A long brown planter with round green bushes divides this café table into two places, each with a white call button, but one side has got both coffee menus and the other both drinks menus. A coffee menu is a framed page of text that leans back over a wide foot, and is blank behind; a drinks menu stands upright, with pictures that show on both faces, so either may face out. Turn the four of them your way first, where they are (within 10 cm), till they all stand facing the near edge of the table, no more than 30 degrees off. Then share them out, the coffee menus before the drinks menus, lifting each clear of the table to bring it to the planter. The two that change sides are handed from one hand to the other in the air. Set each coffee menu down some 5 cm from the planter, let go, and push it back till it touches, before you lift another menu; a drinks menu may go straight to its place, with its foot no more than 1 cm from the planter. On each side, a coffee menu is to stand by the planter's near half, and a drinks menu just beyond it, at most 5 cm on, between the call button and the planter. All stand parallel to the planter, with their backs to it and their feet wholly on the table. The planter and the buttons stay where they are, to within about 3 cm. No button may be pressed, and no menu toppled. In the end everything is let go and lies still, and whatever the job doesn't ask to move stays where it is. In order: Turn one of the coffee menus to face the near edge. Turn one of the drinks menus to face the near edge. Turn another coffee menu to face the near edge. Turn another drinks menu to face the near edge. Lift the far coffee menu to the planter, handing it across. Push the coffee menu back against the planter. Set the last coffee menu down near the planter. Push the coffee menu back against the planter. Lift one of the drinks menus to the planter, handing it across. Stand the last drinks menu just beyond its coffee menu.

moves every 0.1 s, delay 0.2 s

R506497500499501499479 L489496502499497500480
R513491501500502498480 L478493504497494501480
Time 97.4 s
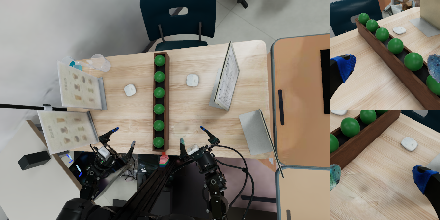C576 R488664236455541579583486554092e515627143 L419655234557523579580503441092e380627141

R518488502500502497484 L469491505495492503483
R518487501499502497493 L466489506495491503493
R518487501499502497500e513485500 L466489506496491503500
R519486501499503497500e514483500 L466489506495491503500e489486499
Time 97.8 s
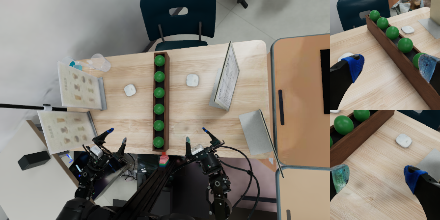C576 R493662236459543580585486551069e516625142 L410652236550526583586499449069e379624140

R522485501499503496500 L466489506495491503500e489486500
R522484501499503496500 L466488506495492503500
R514489501499502497500 L477492504497495502500
R514489501499502498500 L477492505497494503500
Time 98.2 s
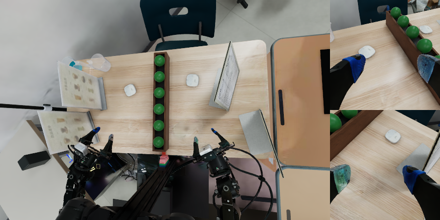C576 R502657236465547581587484547067e520619142 L396647238537532587592496462067e376620140

R518486501499502497500e509486500 L471491505495492502500
R523484502499503496500e511484501 L465487507495491503500
R514489501499502497500 L477491505497494503500
R514489501499502497500 L476491505497494503500
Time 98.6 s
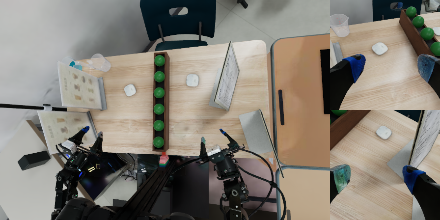C576 R509653237470550581588482544067e522616141 L386643240528537589596495472067e374618140

R517487501498503497500 L471490506495492501500
R521483502499504496500 L464486508495490502500
R514489501499502497500 L477491505497494502500
R514489501499502497500 L477490506497494502500
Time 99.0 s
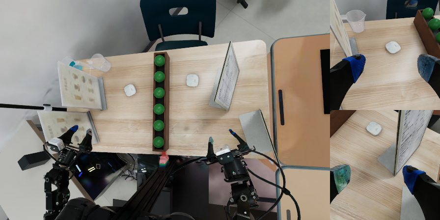C576 R517648237476553581590480540067e524613141 L375639242517542589598494484067e371616142

R518487501498504496500 L471489507495492501500
R523485502498505495500 L464484509496490502500
R515489501499503497500 L476488507498494502500
R516490501499503497500 L477489507497494501500
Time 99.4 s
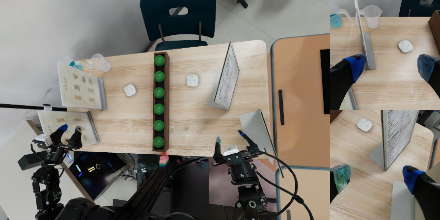C576 R523644237482556581591477536067e525611141 L364636244507548587600494495067e368615145

R520490501498503497500 L471489507495492500500e492503515
R525487502498504496500 L464485509496490501500e490503519
R516491501498503497500 L476488507499493501500
R516492501499502497500e503503505 L476490506498493501500
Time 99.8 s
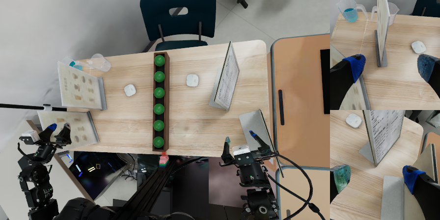C576 R531640237489559580591474531067e526609142 L352633246497554584600494507067e364614150

R520492501498502497500e504503506 L469492506495491500500
R525488504499504497500 L463489508495489500500
R516490504500502498500 L475492506497493500500e494500516
R512492503500502498500 L479495505497494500500e496502515
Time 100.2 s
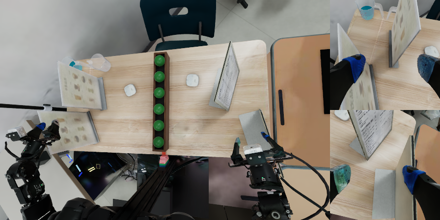C576 R539638237495562578592472529067e528609144 L341630248487558581598495520067e361612155

R512493502 L478498505497494499500
R512493502500501498500 L477498504497494500500
R510495502 L481499503497495500500
R507495502500501499500 L486499502497496500500
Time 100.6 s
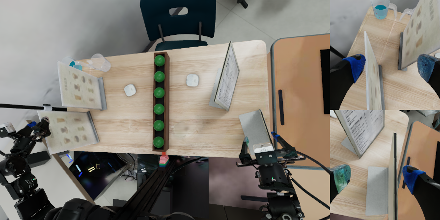C576 R544635238498563577592470526067e529608146 L331628250480561577595495529067e359611160

R504496502 L492499502
R504496502 L494500502498499500500e499503507
R504496502 L494500502498499500500e499504508
R504496502501500499500e501504503 L493498503499498500500
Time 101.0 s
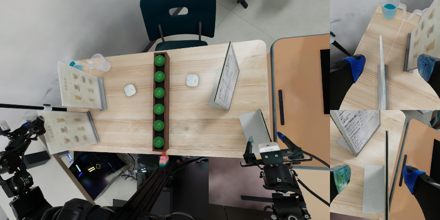C576 R547635238500564577592470525067e530608147 L326628250476563574594495535067e357609163

R503495502e500504503 L493498502
R504495502501501499500 L493499501498498500500
R505497501 L493499501
R502497502 L496498502
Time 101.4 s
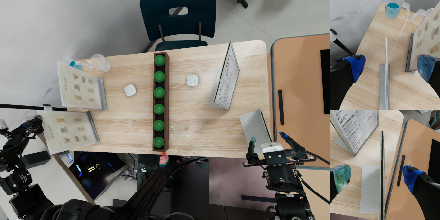C576 R549634238501564577592469525067e530609148 L323628251474564572593495538067e357610165

R500496502
R499496503 L501499501
R500496502 L502499501
R499496502 L502499501
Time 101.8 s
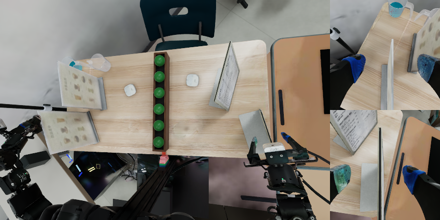C576 R550634238502565576592469524067e530609148 L321629251473565571592495539067e356609166

R500496502 L501499501
R500497502
R499497502 L501499501
R499497502 L502499501
R499497502 L502499501
R499497502 L501498501
R499497502
R499496502 L501499501
R499497502 L501499501
R500498502 L501499501
R499498502 L501499501
R499498501 L501499501
L501498501
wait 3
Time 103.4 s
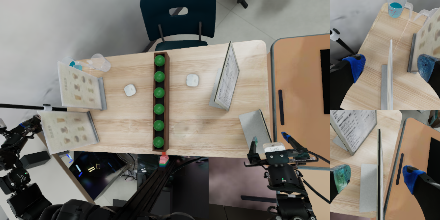C576 R550633238502564577592469524067e531609148 L321628251474565571592495539067e356609166

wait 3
R503510504 L499511502
R507520507 L499521503
R509527506498500500489 L499528502499499500489
R509525506499500500489 L499528502499499499489
R506518505499500501494 L499524500499499499494
R505514502e505491504 L498518499e503511502
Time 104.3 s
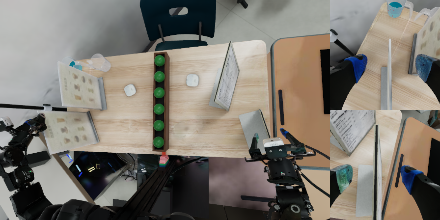C576 R552640241501563577591468525059e532609150 L322634253474564572592496538060e356609166

R504507501500500500460e504491502 L499509499499500500460e503511502
R502507498499500500460 L500504500500500499460
R501505497499500500460 L500500500501500500460
R500504498498500500477 L499502499500500500476
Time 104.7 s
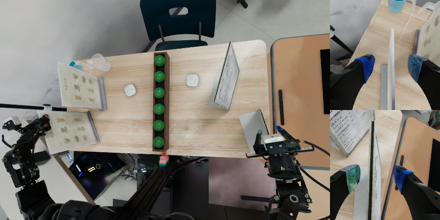C576 R554643243501563578592468525033e533607152 L321640253474565571592496538033e357611167

R501503498498501500493 L500502499500500499492
R501503498499501499495
R501504497499500499495
R502504497499501500495
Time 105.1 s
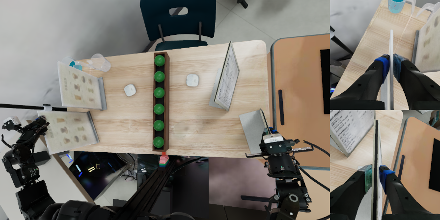C576 R553643243500563578592469525006e533607152 L321640253474565571592496538003e357611167

R502496502501501499495 L499497501501499500498
R502488506503502499495 L499493503502499501498
R503485507503508498495 L498489502502497501498
R502481510502511497495 L496487500501495501498
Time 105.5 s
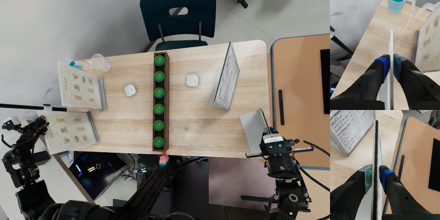C576 R554643243501563578592469524006e533607152 L321640253473565571592495539003e357611167

R498482514503514497495 L495486500502494501498
R496484517504516497495 L493486501502493501498e501505504
R494487517505516497495 L492489501502492501498e501505505
R494491516504516497495 L493492501502491500498
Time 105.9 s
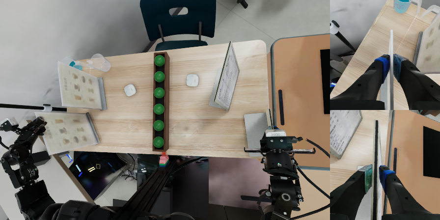C576 R555640245521564574594466502006e534606154 L319637252467567567588496547003e357611167

R497491510504516496495 L493495500502490501498
R498489506505516496495 L493495499501489501498
R499488498508516496495 L493493500501489502498
R498488493509515495495 L494492500502490502498
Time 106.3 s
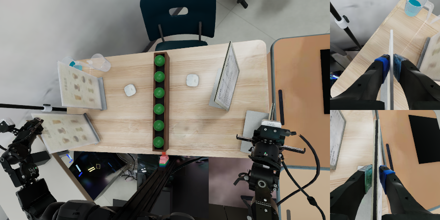C576 R554640248538563568592465480006e536605158 L316637250460567562581494558003e357612168

R496488486510516495495 L495493500502490502498
R496490480511516495495 L495493500502490503498
R494491480510515494495e481545491 L495493501502490503498
R495490482509516495495 L496492500502490503498e500502506
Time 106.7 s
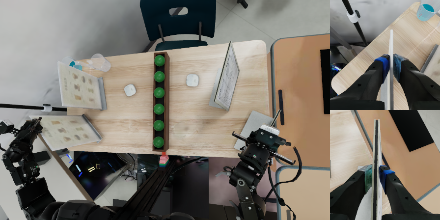C576 R554638242557555561582464455006e535607158 L314638249450567555570494571003e357611169

R494489492509517498495 L496492500502490503498e500503507
R497488497507517497495e480543525 L497493500503489502498
R502491503504517499495 L496495498502490502498
R506492506501516501495 L494493498501491503498
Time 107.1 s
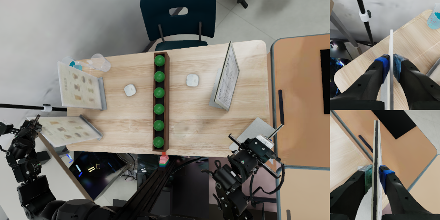C576 R552638234573550547566465434006e527625159 L312637247441566546559495581003e357612172

R511494508498517502495e404565581 L493491499501491503498
R513495507495520504495e389560598 L497495501504492500498
R505508509494519511495 L499498501504493499498
R503510514497514512495 L495498498502493501498
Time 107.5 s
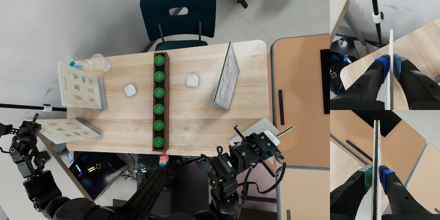C576 R557636235582549530549466420006e514639174 L310637245434565537548498588003e359617175

R511503506498512504495e482489538 L496500499502494500498
R514502498497512501495 L497503499502495500498
R508506501498507500495 L498504499502496501498
R505505502500504498495 L499503499501497501498
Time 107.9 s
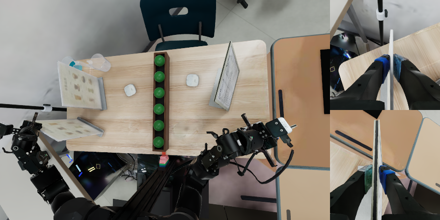C576 R559640237578562510536468413006e494643198 L309638244432565532540497591003e361623179

R505502499500503497495e485497509 L498500499501497501498e509512508
R503501499e483497510 L499501500e510512509
R500502501499500500495 L501502501501500499498
R497505502 L502504500
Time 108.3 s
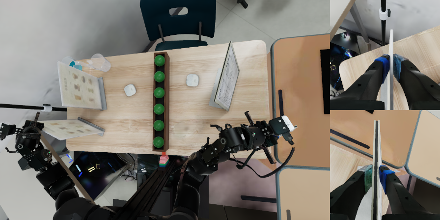C576 R560643238578562505531468411006e491642201 L309639244430565530537497593003e364626182

R496505502500499502495 L502504500500500498498e509509507
R496505501 L502504500e511511509
R497504501499500502540e491498505 L502504500501500498540
R497504501499500501540e491497505 L501504500501499499540
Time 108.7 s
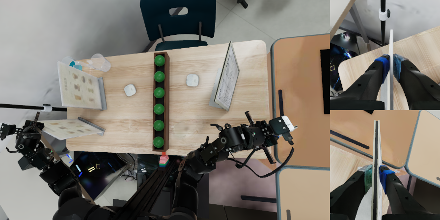C576 R560643238578562504531468410006e489641203 L309640244430565531537497593003e366629184

R497503502500499501540 L500502500500499500540
R499502500500499501531 L500501500500500500534e504504504
R499502500499500500518 L500500499500500500521e504504504
R499501501499500500507 L501501500500500499508
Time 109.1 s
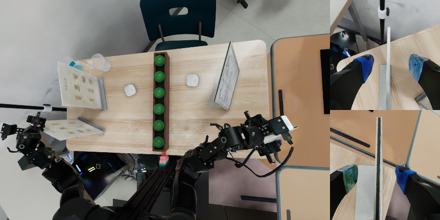C576 R560644238577564504531468411054e487641204 L309640244431565531537496593051e368631185

R499501501
R498501501
R498501501
R499501501
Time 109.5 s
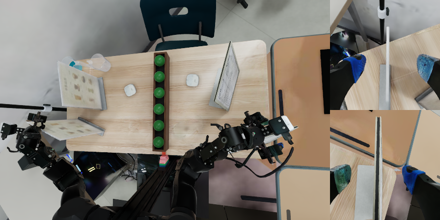C576 R560644237577564504531468411066e487641204 L310640245431566531538496593066e369631186

R499501501
R499501501
R499501501
R499501501
R498501501
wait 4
R496491502 L503490498
R492482504 L505480497
R487471515502496499500 L508466501501504502500
